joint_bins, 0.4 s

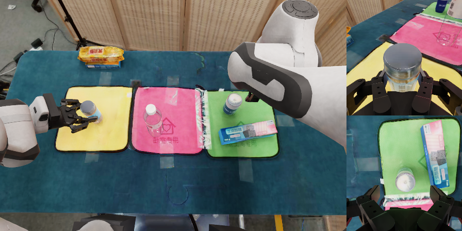R joints -7 5 11 -128 -1 133 48, 534 -215 191, 0 0 -100, -100 -2 0, 85. L joints 8 19 25 -142 -81 115 110, 439 343 77, 45 -69 -57, -83 -56 3, 51. Camera 154 0 849, 36 4 -93, 9 -100 0

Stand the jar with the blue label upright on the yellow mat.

128 128 128 128 128 128 128 255 127 127 128 128 128 129 128 33
